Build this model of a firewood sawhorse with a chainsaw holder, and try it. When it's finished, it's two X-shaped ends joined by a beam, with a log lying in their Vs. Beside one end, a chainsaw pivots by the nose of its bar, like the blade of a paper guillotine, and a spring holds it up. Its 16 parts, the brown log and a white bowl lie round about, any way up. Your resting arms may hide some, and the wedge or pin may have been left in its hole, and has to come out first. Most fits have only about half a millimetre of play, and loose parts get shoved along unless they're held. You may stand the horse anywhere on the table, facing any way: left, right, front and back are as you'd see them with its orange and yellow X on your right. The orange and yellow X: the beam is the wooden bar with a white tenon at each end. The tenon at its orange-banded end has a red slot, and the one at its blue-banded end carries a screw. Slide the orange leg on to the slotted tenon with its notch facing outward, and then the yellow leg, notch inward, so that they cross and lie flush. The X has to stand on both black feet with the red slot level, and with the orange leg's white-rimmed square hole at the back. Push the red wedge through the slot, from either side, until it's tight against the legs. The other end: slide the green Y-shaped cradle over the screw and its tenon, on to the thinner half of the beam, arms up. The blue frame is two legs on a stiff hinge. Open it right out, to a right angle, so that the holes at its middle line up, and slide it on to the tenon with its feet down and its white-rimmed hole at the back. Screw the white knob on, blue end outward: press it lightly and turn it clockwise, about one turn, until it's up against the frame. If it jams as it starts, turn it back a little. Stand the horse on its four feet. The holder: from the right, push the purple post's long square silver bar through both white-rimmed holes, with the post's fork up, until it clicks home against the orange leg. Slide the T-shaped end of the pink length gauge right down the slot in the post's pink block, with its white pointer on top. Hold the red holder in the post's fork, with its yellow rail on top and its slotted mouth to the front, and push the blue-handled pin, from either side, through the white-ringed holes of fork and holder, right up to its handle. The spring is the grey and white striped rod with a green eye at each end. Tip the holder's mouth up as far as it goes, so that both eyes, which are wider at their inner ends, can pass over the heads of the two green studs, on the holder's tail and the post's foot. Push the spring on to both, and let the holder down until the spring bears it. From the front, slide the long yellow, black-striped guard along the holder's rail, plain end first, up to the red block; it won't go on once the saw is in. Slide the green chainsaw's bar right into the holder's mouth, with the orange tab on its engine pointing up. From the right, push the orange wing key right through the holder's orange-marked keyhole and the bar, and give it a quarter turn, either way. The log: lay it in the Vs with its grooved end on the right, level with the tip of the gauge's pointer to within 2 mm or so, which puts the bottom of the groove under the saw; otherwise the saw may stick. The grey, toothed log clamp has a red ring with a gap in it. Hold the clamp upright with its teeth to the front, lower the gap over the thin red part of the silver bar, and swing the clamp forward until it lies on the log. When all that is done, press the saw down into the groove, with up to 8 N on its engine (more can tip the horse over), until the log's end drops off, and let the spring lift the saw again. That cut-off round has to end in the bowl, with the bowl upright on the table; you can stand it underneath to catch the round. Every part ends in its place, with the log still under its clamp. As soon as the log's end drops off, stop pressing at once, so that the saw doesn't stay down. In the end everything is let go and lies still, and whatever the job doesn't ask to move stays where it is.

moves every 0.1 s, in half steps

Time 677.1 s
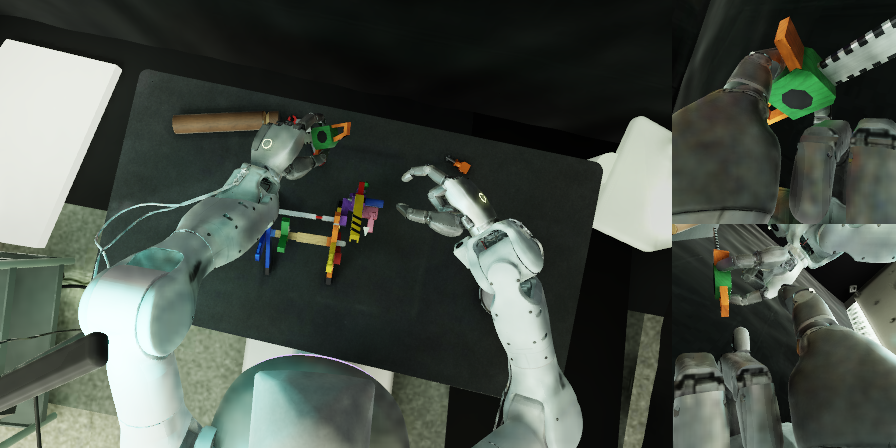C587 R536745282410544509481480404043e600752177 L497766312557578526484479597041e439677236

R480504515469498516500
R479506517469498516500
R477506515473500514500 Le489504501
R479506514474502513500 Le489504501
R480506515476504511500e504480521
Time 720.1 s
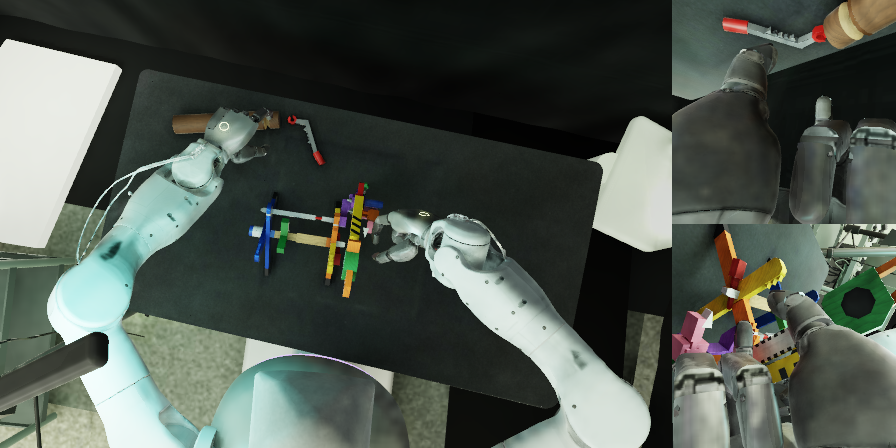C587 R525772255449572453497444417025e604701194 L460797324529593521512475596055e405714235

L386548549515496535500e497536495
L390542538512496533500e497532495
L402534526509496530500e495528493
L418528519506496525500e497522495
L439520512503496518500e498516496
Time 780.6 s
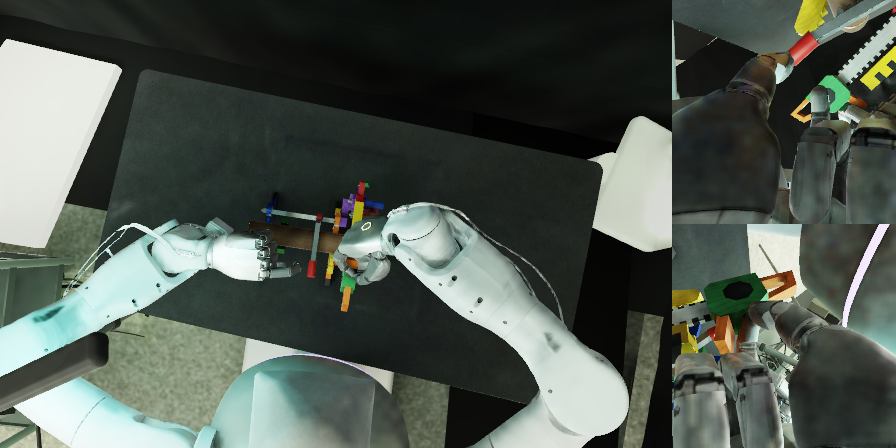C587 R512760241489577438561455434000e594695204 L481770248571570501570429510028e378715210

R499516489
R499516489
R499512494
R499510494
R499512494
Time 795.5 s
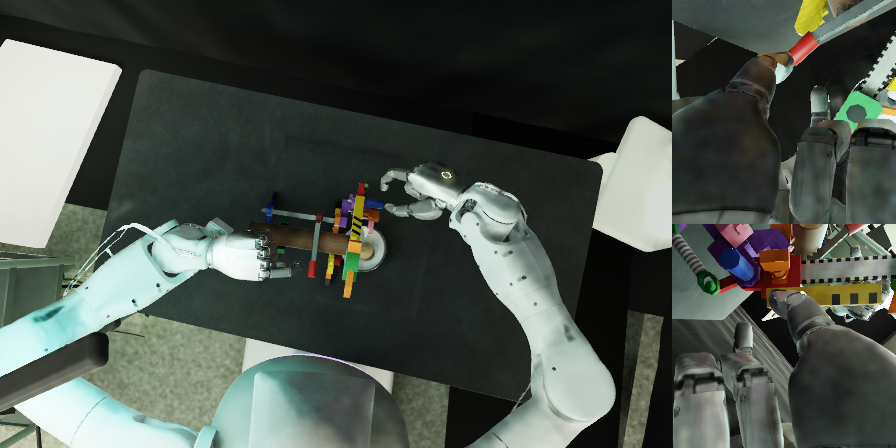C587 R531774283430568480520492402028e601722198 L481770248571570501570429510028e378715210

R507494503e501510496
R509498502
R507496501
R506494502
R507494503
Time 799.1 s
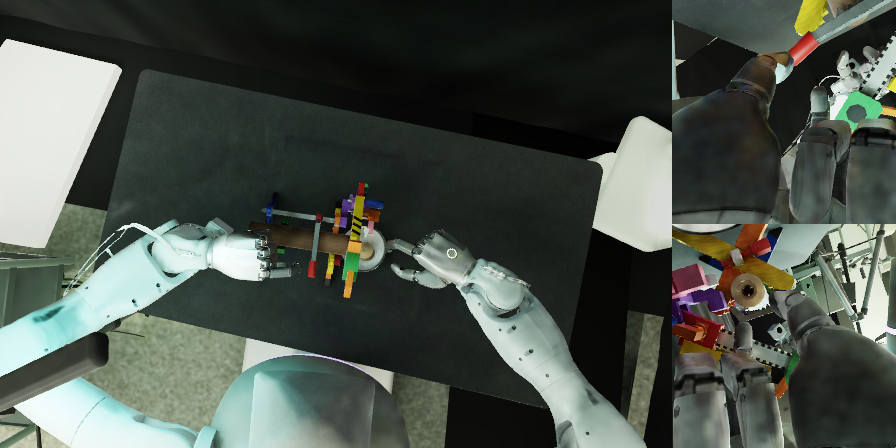C587 R533779251429571502529531410028e614724170 L481770248571570501570429510028e378715210

R497508475509498502500
R496510476510498500500
R492512478511498499500
R489514481513498500500
R486516486512498502500
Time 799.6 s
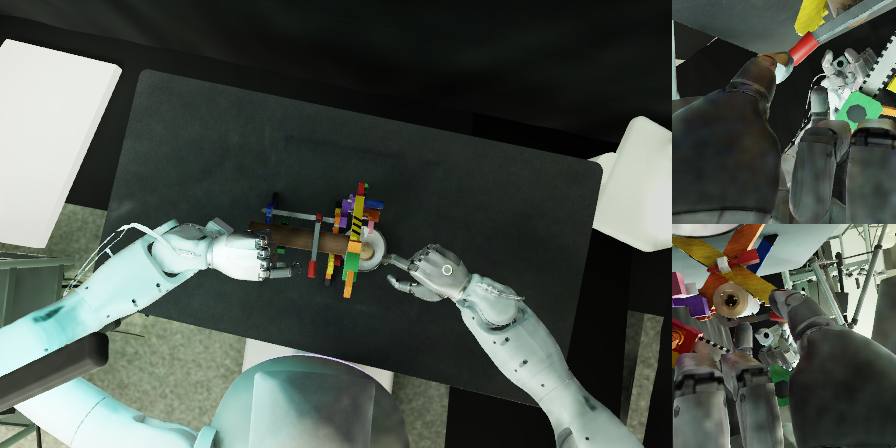C587 R531783245429570508531542415028e615725167 L481770248571570501570429510028e378715210

R484518487510498500500
R482518491510498500500
R481520495510498500500
R480520497510498500500
R480518497509496502500
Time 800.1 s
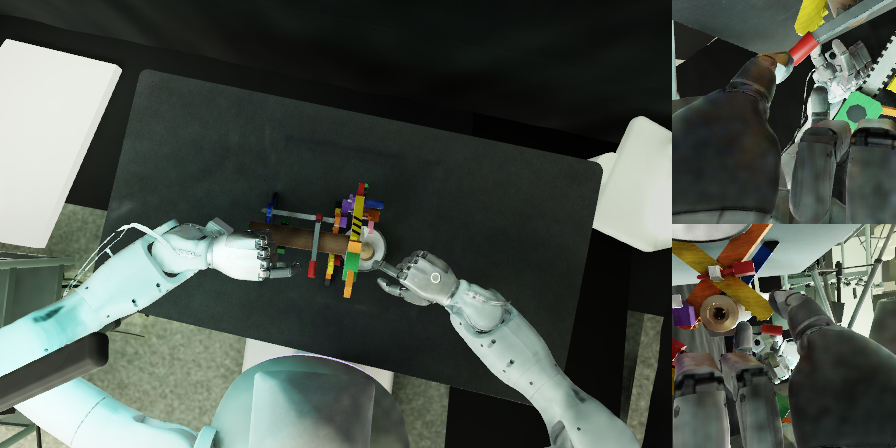C587 R526788243428568513533550420028e613728170 L481770248571570501570429510028e378715210

R481518498509496502500
R480518497510498500500
R478518498510498500500
R478520498510498500500
R480520497510498500500
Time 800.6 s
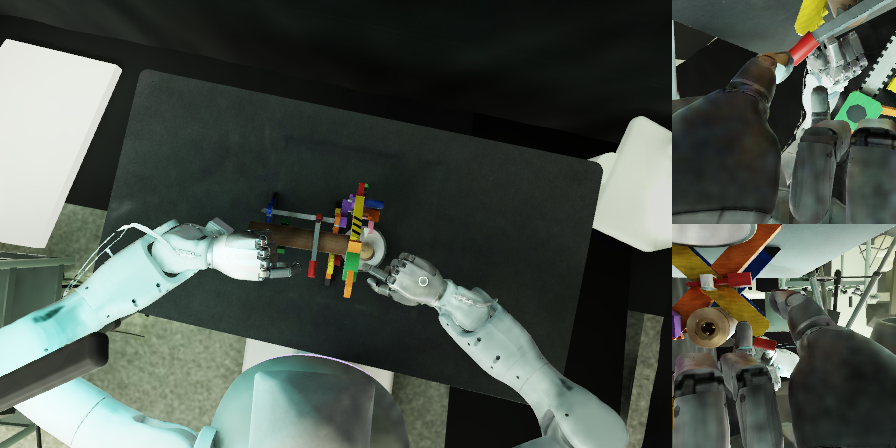C587 R521793242428567518535558426028e611733174 L481770248571570501570429510028e378715210

R481518498509498502500
R481518498509498502500
R480518497510498500500
R480518497510498500500
R481518498509498502500
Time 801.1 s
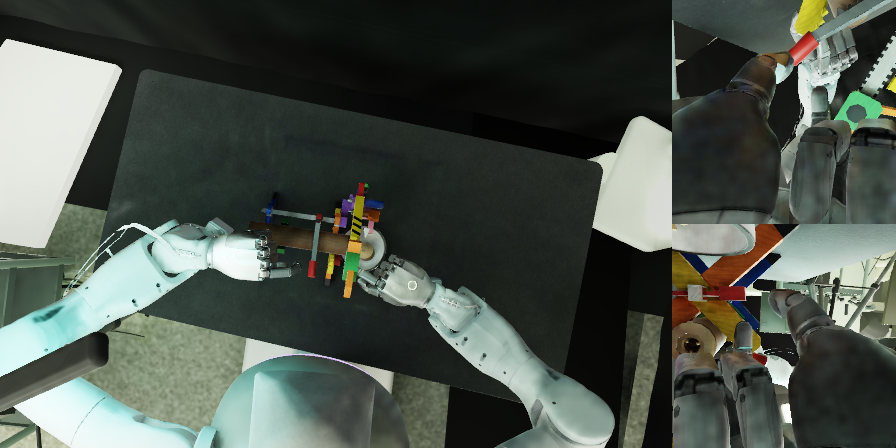C587 R516797241427564523536564432028e608737177 L481770248571570501570429510028e378715210

R488510498e492524494
R488510498504498501500e493524489
R487514497506498499500
R486510499506498499500
R490510500506500499500
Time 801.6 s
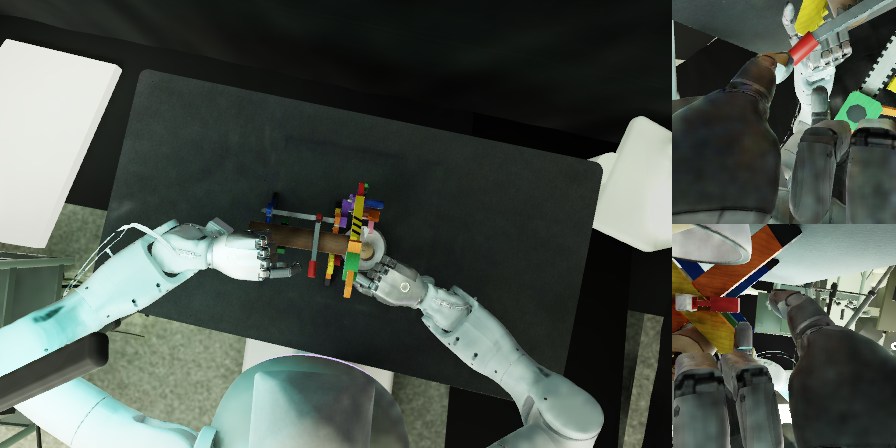C587 R512801241426563525537568437028e606742177 L481770248571570501570429510028e378715210

R490510500507500501500e492524491
R490510500e489526488
R490510497503498500500
R491508498
R492506501504500501500
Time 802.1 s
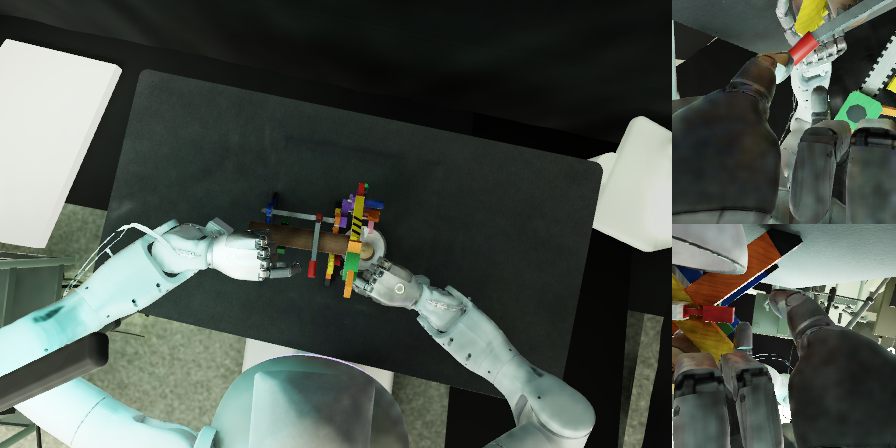C587 R510803240426562527538571440028e604746176 L481770248571570501570429510029e378715210

R492506501e490520490
R493506499502500501500e493520487
R494506498503498500500
R493504499
R496502499
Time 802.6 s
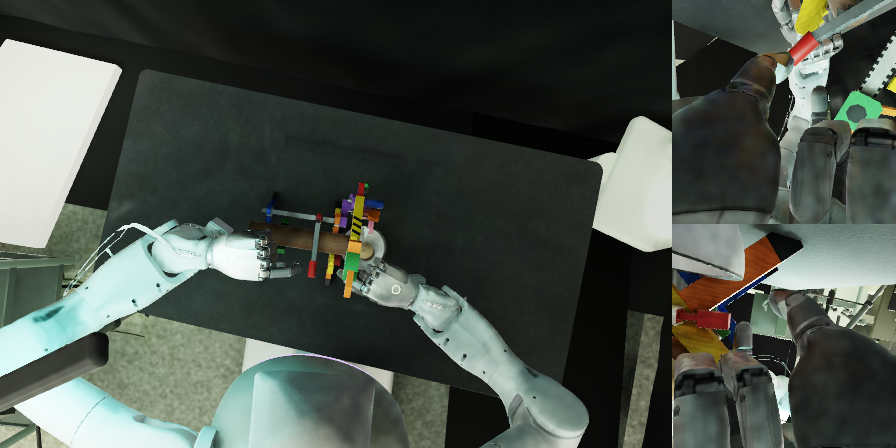C587 R508804240426561528538572442028e602750174 L481770248571570501570429510029e378715210

R497504500503500503500
R494506501e492518488
R493504499503500500500e491520485
R494506498
R494506501503500500500
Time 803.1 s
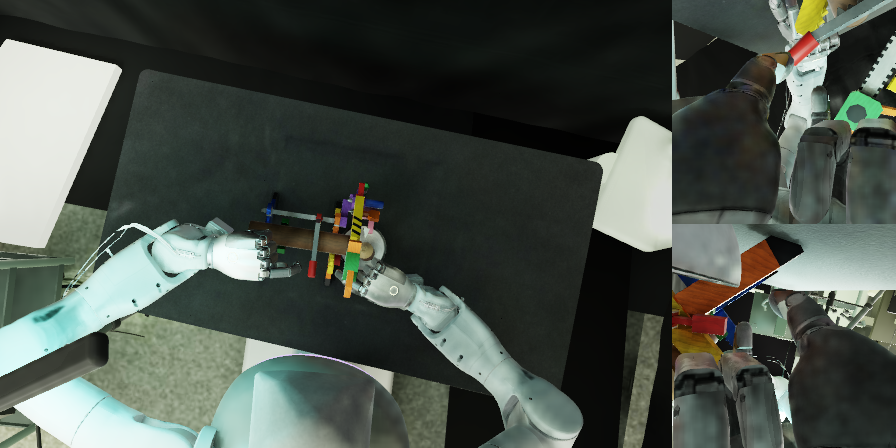C587 R507806240426560529538574445028e601753173 L481770248571570501570429510029e378715210

R494504501
R494504501502500501500
R497504500
Re495510491
Re496510489
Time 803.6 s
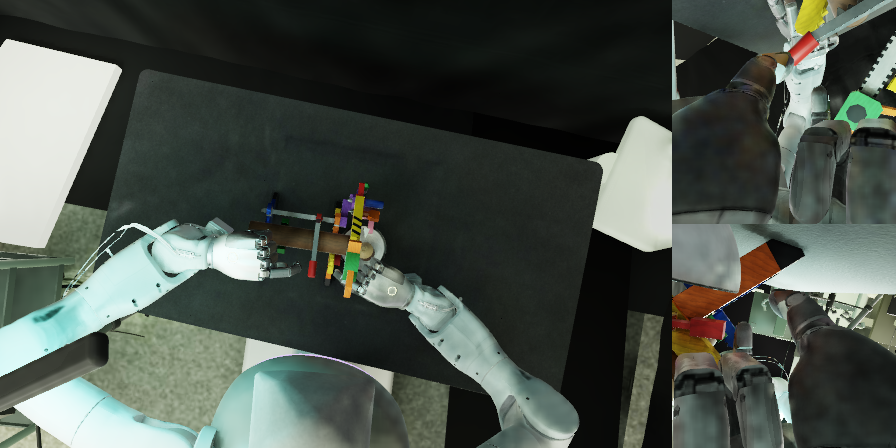C587 R506806240425559530538575446028e600754172 L481770248571570501570429510029e378715210

hold
hold
hold
R497500503
R499500507
R501498508
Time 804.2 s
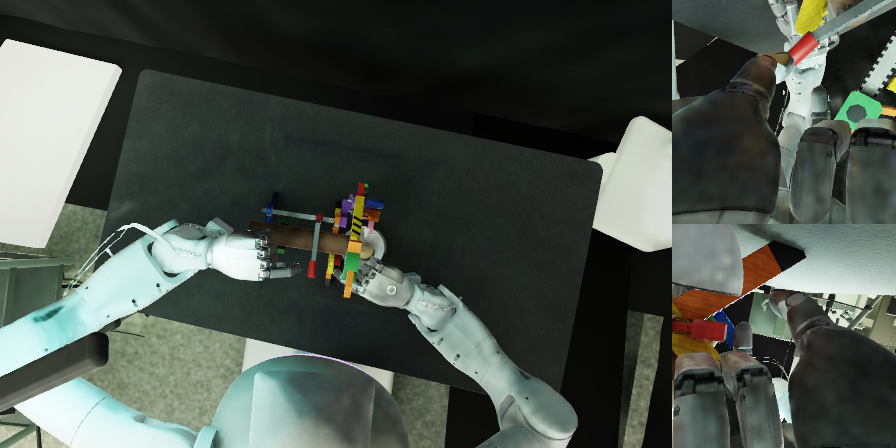C587 R506807241425559530538575446028e599755172 L481770248571570501570429510029e378715210

R501498508
R499500507
R499500507
R501500508
R502498510
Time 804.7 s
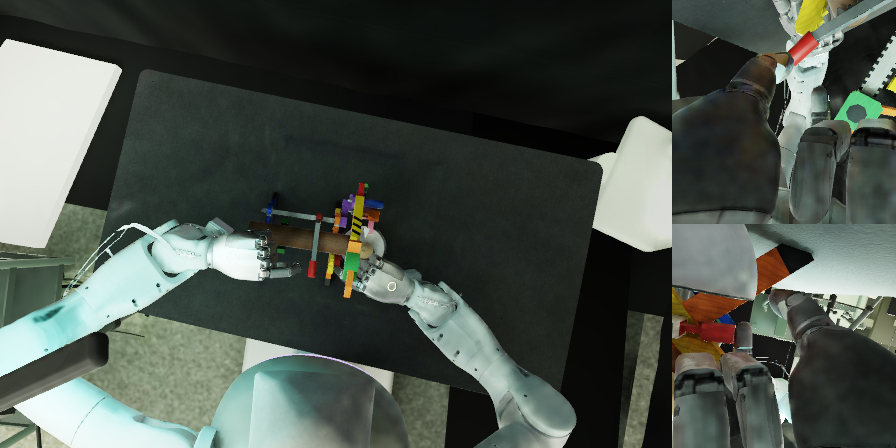C587 R506807243425559530538575446028e599755173 L481770248571570501570429510029e378715210

R501498508e495508496
R501498508e494508495
R500500503
hold
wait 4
R502496491
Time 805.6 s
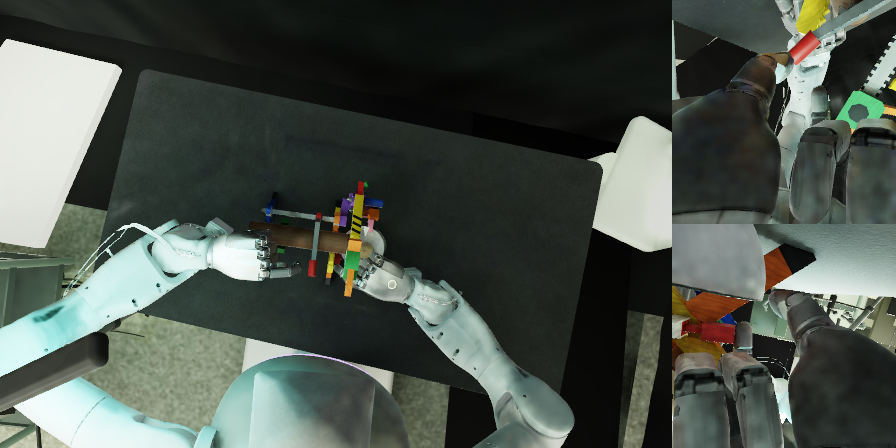C587 R506806243425559530538575446028e599756172 L481770248571570501570429510029e378715210

R505492481
R504496483
R510494488
R517490488
R519492489
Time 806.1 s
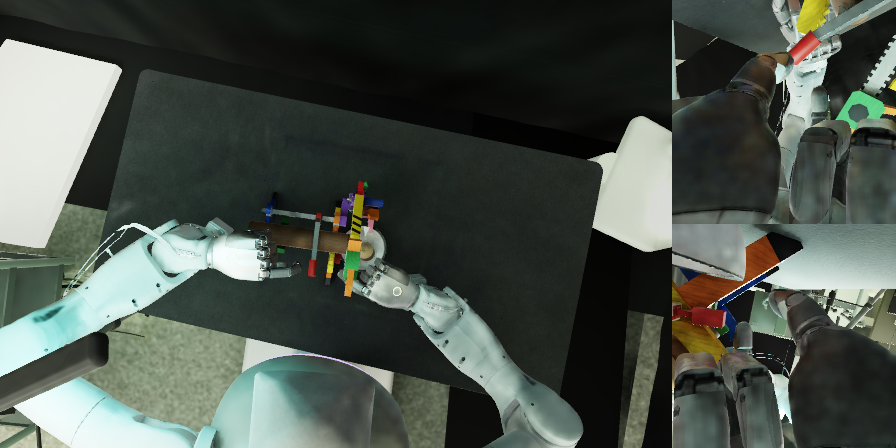C587 R509804240425559530537575445028e601753169 L481770248571570501570429510029e378715210

R516492490
R514492488
R513494490
R511496493
R509496495
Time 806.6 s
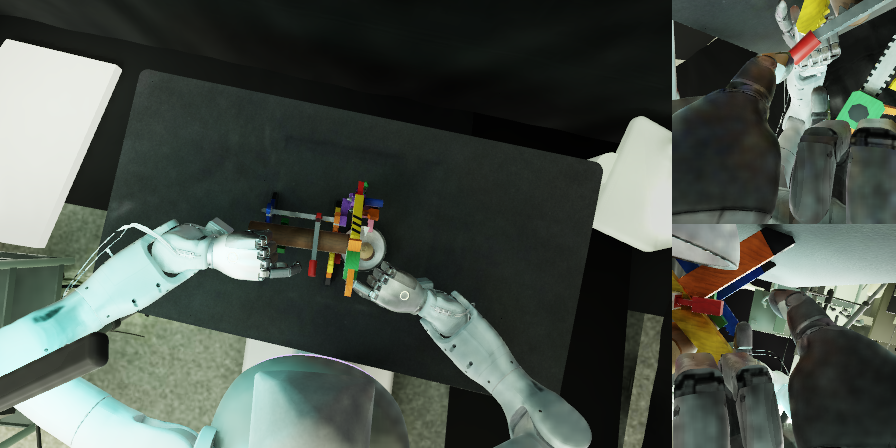C587 R513802238425559530537575445028e604751167 L481770248571570501570429510029e378715210

R508494493
R508494493
R508496493
R508496493
R507496495
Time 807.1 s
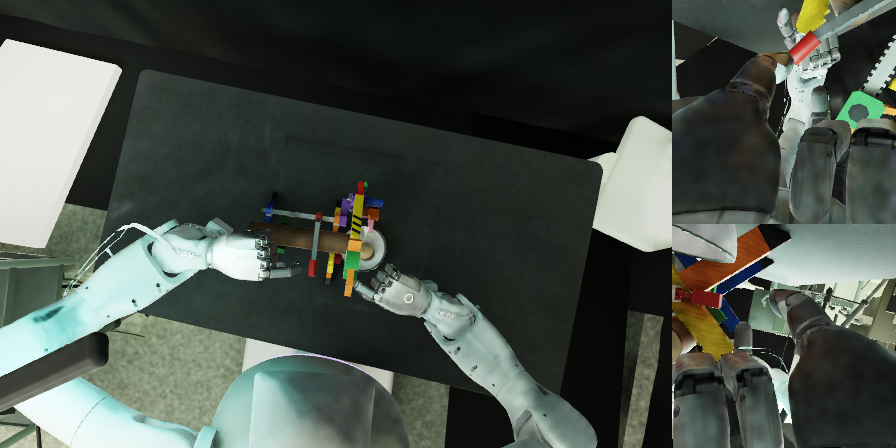C587 R515801237425559530537575445028e605749166 L481770248571570501570429510029e378715210

R507498495
R507498495e502502488
R507496495e502502488
R505498494
R505498494
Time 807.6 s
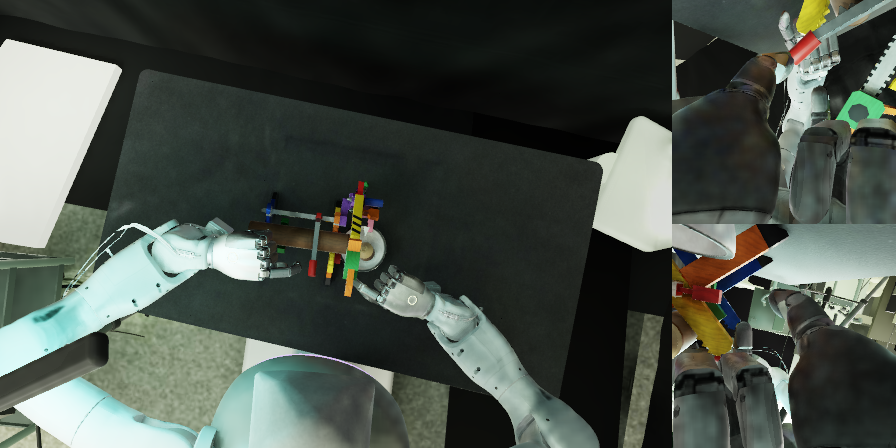C587 R516800236425559530537575445028e606749164 L481770248571570501570429510029e378715210

R505498494
R507496495
R507496495
R507498495
R503498497
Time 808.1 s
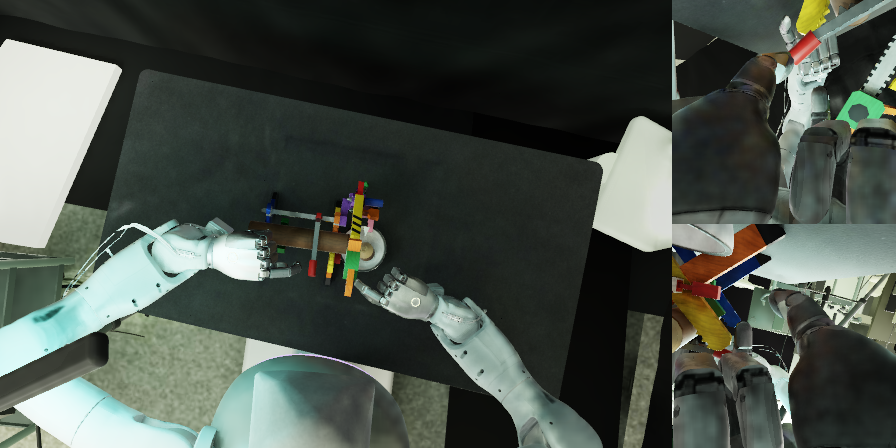C587 R518799235425559530537575445028e607747163 L481770248571570501570429510029e378715210

hold
hold
hold
hold
hold
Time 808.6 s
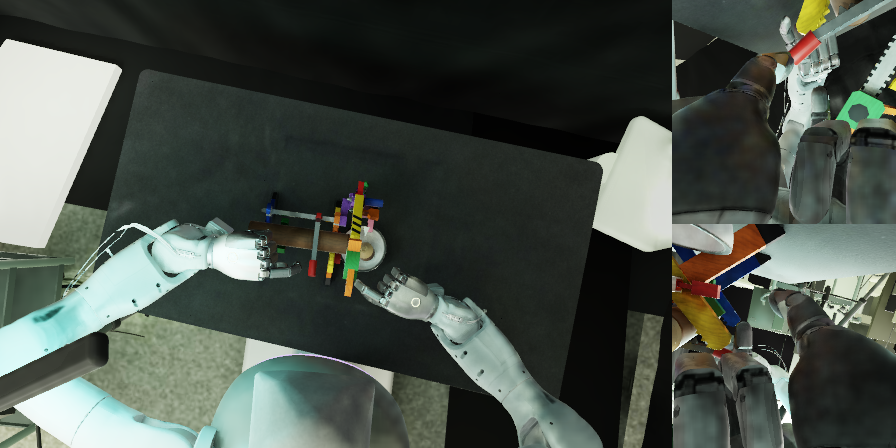C587 R518799235425559530537575445028e607747163 L481770248571570501570429510029e378715210

hold
hold
hold
hold
hold
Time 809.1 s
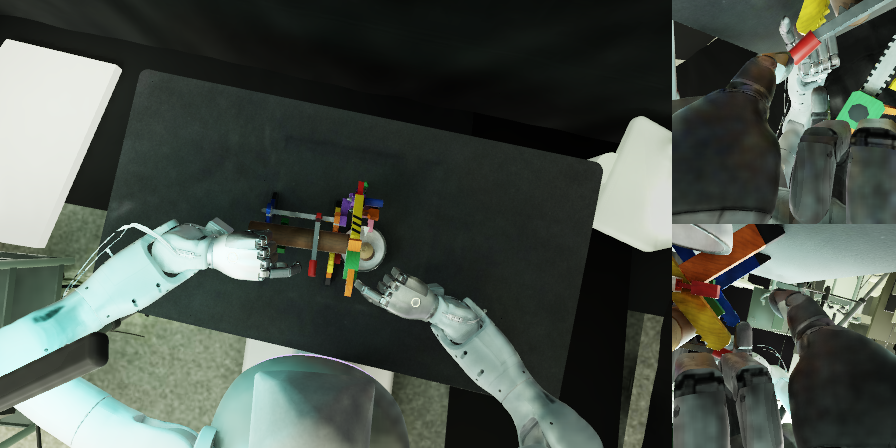C587 R518799235425559530537575445028e607747163 L481770248571570501570429510029e378715210

hold
hold
hold
hold
hold
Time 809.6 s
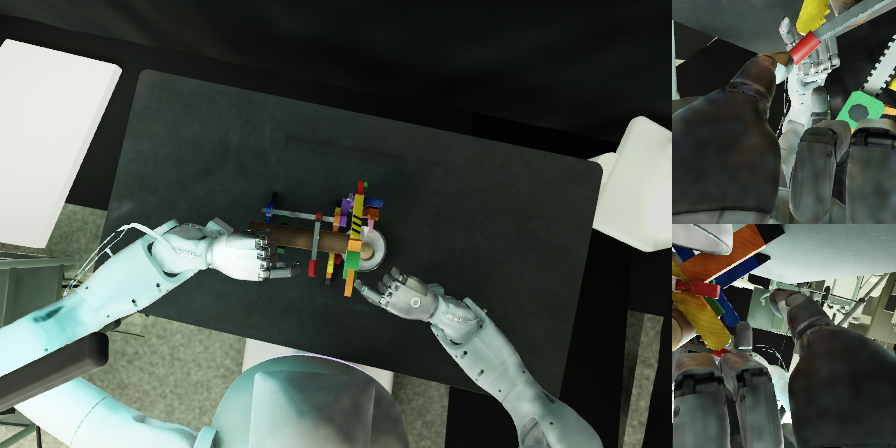C587 R518799235425559530537575445028e607747163 L481770248571570501570429510029e378715210

done
